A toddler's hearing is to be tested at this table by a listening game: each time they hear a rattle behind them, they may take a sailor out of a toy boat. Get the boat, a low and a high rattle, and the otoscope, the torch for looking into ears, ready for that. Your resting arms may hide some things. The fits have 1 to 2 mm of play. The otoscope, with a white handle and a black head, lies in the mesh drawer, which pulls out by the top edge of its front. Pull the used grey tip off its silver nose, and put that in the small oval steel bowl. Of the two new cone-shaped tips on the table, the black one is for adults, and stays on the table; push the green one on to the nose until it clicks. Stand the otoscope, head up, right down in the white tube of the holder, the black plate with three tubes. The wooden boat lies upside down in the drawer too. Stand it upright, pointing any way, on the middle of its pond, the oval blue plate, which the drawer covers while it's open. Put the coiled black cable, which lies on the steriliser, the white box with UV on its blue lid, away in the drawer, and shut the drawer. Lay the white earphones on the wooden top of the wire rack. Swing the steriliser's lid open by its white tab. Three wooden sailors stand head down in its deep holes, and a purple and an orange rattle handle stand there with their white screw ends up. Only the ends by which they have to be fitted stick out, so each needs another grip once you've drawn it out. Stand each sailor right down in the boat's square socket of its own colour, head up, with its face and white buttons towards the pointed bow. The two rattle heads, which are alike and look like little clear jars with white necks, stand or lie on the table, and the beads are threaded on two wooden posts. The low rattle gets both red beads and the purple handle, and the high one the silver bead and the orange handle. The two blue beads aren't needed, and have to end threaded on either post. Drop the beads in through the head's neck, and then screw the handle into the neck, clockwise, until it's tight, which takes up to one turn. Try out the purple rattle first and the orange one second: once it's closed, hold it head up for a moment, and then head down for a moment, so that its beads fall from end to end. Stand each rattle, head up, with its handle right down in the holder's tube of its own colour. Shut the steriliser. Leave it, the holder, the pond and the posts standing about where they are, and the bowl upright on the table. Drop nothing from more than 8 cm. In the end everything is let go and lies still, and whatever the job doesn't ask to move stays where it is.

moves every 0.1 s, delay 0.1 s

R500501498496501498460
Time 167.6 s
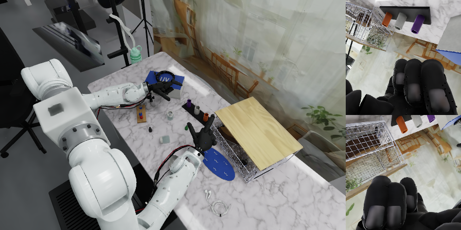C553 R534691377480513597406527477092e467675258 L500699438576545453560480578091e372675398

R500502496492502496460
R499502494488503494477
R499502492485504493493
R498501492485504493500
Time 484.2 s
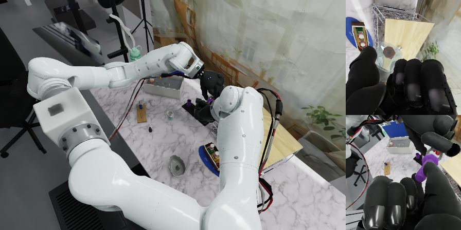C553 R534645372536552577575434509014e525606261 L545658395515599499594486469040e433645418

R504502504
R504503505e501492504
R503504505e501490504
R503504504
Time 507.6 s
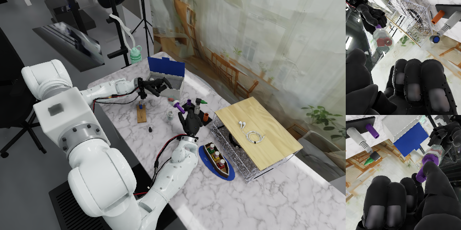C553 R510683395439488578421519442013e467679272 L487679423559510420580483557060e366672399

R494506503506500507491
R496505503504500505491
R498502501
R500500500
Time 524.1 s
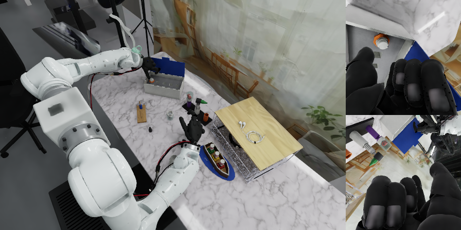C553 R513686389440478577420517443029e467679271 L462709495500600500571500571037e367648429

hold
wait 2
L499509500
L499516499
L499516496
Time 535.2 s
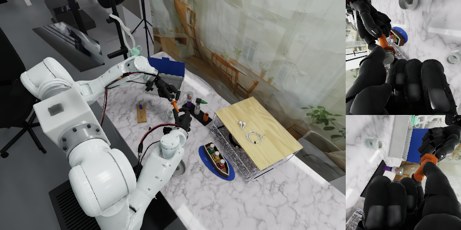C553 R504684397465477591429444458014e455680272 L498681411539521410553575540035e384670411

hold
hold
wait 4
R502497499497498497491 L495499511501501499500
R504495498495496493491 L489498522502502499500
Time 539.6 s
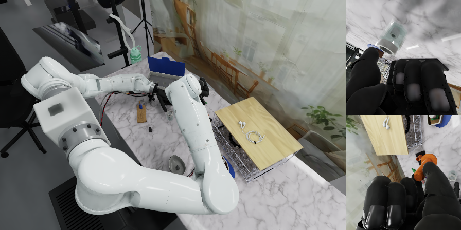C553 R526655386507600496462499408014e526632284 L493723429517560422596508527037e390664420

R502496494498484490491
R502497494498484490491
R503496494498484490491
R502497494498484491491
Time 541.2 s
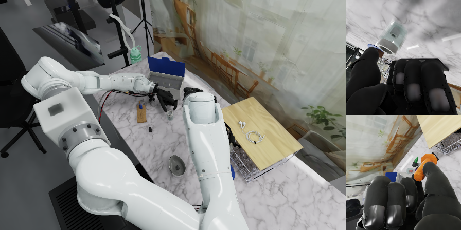C553 R528650378554581524555487418014e523620259 L493723429517560422596508527037e389661423

R504497494498484491491
R504496494499485491491
R504496494499485491491
R504497494498484491491
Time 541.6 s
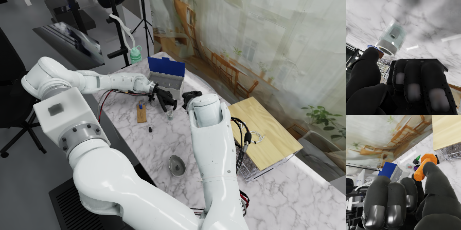C553 R528649376557573536572477434014e523615255 L493723429517560422596509527037e389661423

R504497494498484491491
R504496494499485491491
R504496495499485491491 Le502495505
R504496495499484491491 Le502495505
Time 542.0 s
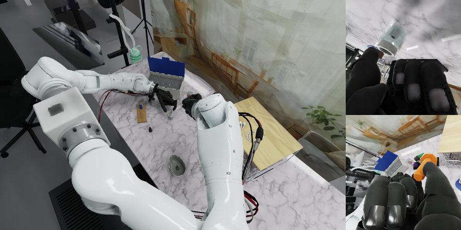C553 R529648374556566549582465454014e522613254 L493723429518559422596508528037e389660424

R505496495499484491491
R505496494498485491491
R504496495498485491491
R503495496499484491491
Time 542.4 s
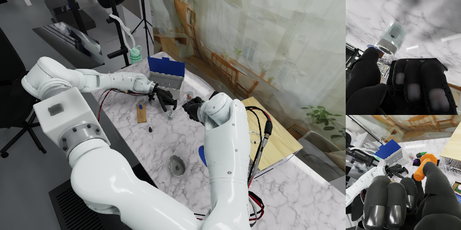C553 R530647372552561560585454473014e522611254 L493723429517560422596508527037e389659424

R504495496499484491491
R504496495499484491491
R503496496499484491491
R503496496499485491491
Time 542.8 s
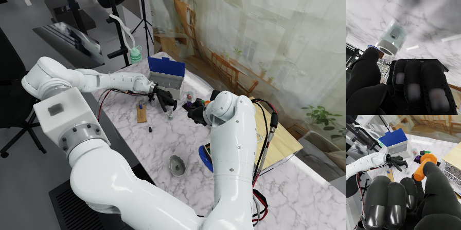C553 R531645369542555572581441497014e523610256 L493723429517560422596508527037e389659425

R503496497499487493491 Le502495505
R503496498499490494491 Le502495505
R502497499500495497491
R501498500e500493500
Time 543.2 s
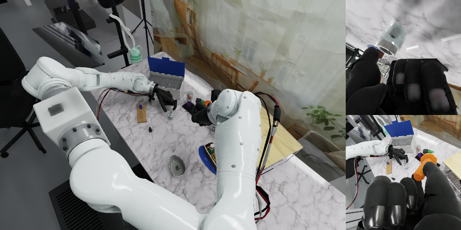C553 R531645368536552577575435509014e524609257 L493723429517560422596508527037e389658426

Re500494500
R502499500
hold
hold
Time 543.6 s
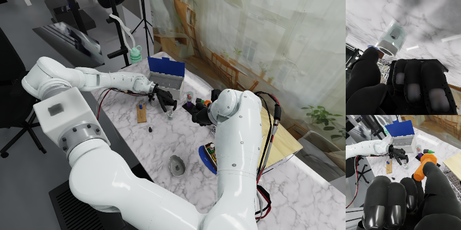C553 R531644368535552578575435510014e524608257 L493723429517560422596509527037e389658426

hold
hold
hold
L500500500500500500521
L500500500500500500521
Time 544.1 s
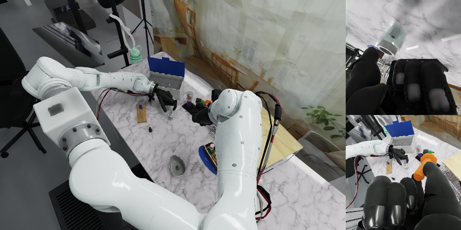C553 R531644368535552578575435509014e524608257 L493723429517560422596508527048e389658426

L500500500500500500510
hold
hold
hold
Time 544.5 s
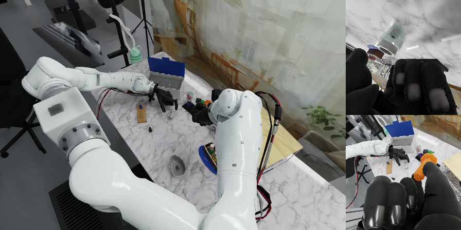C553 R531644368535552578575435509014e524608257 L493723429517560422596508527057e390658425

hold
L500509498
L500516496
L500513494
L501511495
L501512496
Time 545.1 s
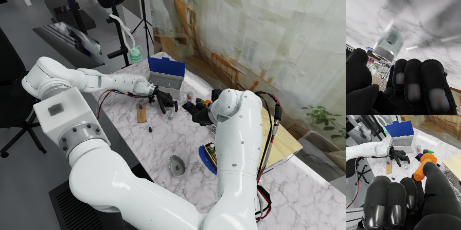C553 R531644368535552578575435509014e524608257 L493728429517560422596508528057e392659424

L501512495
L501506496
L501505496
L501506496
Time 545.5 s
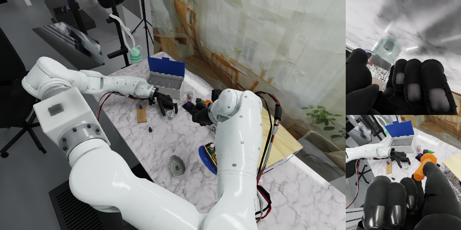C553 R531644368535552578575435509014e524608257 L493732428518560422596508528057e394660423

L501508496e509499500
L501508496e510498501
L500508497
L501505497
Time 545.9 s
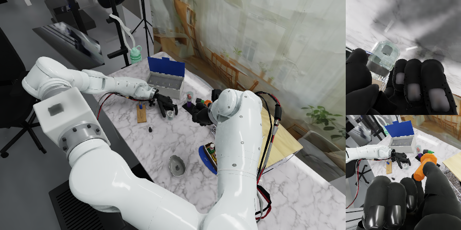C553 R531644368535552578575435509014e524608257 L493735427517560422596508528057e396660423

L501502497
L501500497
L500500497
L500500497
L500500498
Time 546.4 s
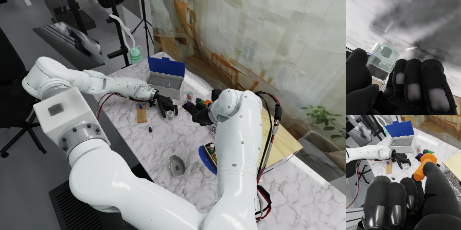C553 R531644368535552578575435509014e524608257 L493735427517560422596508528057e397660423

hold
hold
L500501499500501500460
L500501499500501500460
L501500500500500500463
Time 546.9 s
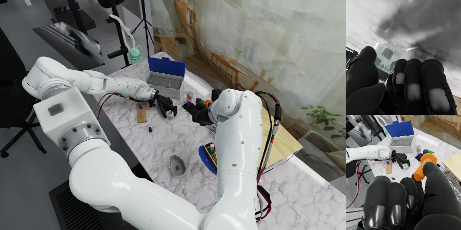C553 R531644368535552578575435509014e524608257 L493735427517560422596508527042e398660423

L500500500500500500463
L500500500500500500463
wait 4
L501485499
L503470498502501500490
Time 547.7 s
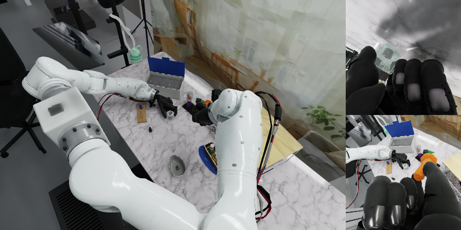C553 R531644368535552578575435509014e524608257 L494734426516560422596509527042e396659424

L510458494507503498490
L517454489510505497490
L524454483513508496490
L530454482516508495490
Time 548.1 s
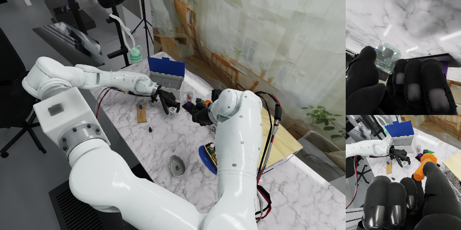C553 R531644368535552578575435509013e524608257 L500718422512570430598504522042e390655428

L532455481516508495490
L530456480516509495490
L531456480517508496490
L532455479516508496490
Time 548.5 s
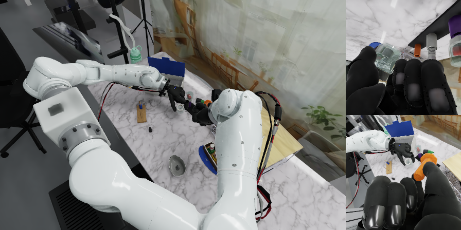C553 R531644368535552578575435509013e524608257 L512702416509585448599497511042e395650432

L532455478516509495490
L532456479516508495490
L532455479516508495490
L532455479517509495490
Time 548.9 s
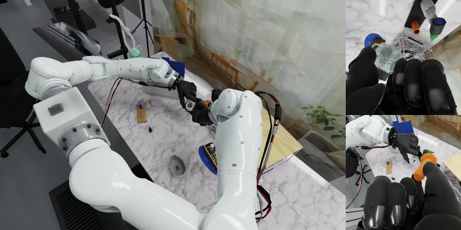C553 R531644368535552578575435509013e524608257 L524685408508595468600491498042e406645433

L532456479517509495490
L531455478516509496490
L531456479516508496490
L531456480516508495490e539480488
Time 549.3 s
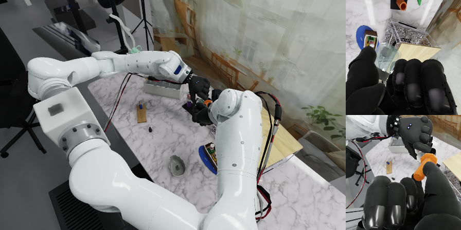C553 R531644368535552578575435509013e524608257 L536669401509599491598489483042e420638431

L526464482514507496490
L522469484511505497490
L512483492506503499490
L504493497
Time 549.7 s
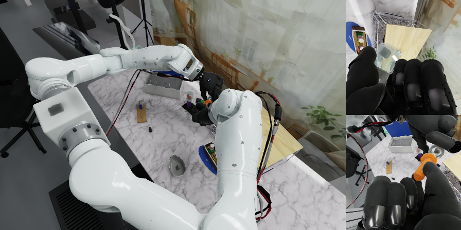C553 R531644368535552578575435509013e524608257 L545657395513599506596489474042e430632428

hold
hold
hold
R502501502
R504501504
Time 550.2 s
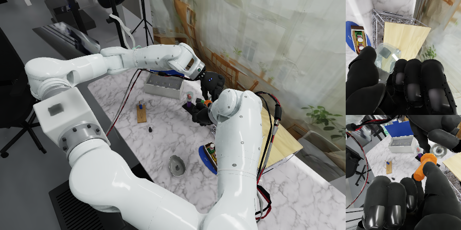C553 R532644369535552578575435509013e524608258 L545658395512599506596490474042e431631427

R504502503500501499491
R505502503
R505502504
R504502503e501491503
